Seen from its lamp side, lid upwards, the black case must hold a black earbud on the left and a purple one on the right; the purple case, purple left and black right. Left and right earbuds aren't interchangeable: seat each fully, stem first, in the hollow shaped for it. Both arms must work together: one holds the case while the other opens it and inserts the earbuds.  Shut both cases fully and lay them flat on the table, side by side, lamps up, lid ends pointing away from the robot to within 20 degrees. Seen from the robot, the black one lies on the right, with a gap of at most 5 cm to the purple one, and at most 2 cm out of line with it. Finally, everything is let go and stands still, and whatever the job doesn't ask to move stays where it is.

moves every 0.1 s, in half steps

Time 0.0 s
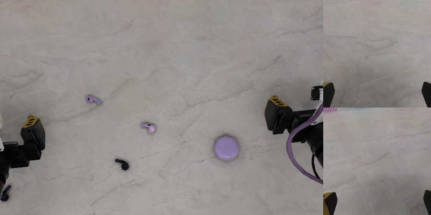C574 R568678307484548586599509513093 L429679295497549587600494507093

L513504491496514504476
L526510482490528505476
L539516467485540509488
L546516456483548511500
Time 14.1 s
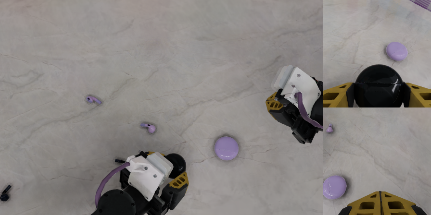C574 R551666300438568539547492588000 L511679272570537561570478432049

R459484463486456495500 L592404554549544466490
R459480463488456495500 L586416555549542468490
R459482459486456495500 L588418551549542468490
R461484461486456497500 L586420551549540468490
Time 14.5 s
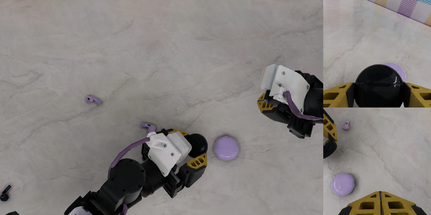C574 R547663299436572527530491595000 L521680282581526552557479421049

R461486461484454497500 L582424551549542468490
R461486457484452495500 L580426551551544468490
R463488457484458497500 L569426542549538470490
R464488455484454495500 L559430535551540470490
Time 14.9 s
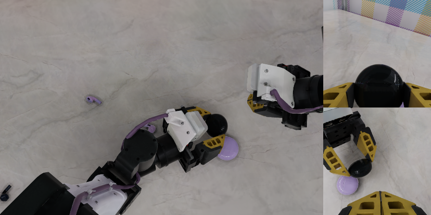C574 R542661299436576514510490599000 L531682291590514541543483411049

R467490457483452493500 L552432526551542470490
R475494462484460495500 L542432522548536472490
R475500464485458493500 L524432506540526477490
R475504466483454489500 L515430491536518481490
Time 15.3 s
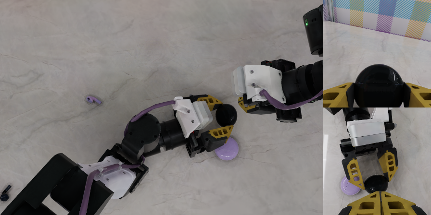C574 R538660299437578501490491599000 L535682296595505530531487406049

R480502472485462491500 L513430489534512483490
R484508473487472493500 L511432493531510485490
R492508469484480495500 L510436495529508486490
R490506479486486497500 L510438497529508486490
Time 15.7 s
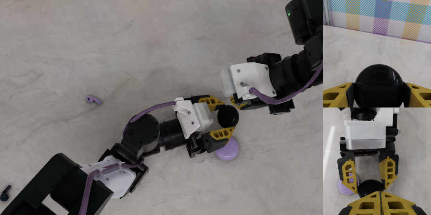C574 R535660300440580494477491597000 L536680295596502528528490404049

R488506481488488497500 L508442497527506486490
R490510473486490497500 L504452498521504488490
R490510471486492497500 L500468498515502491490
R491514469484494499500 L500482500508500495490
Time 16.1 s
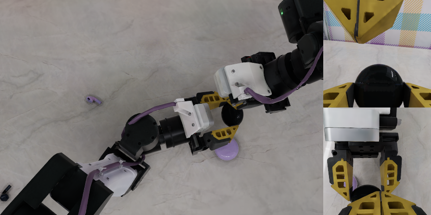C574 R534661301441580492475491596000 L537675295597495525525498403049

R491514469484494499500 L500490500
R492514471484496499500 L500496502
R494514471484496499500
R496514474484496499500
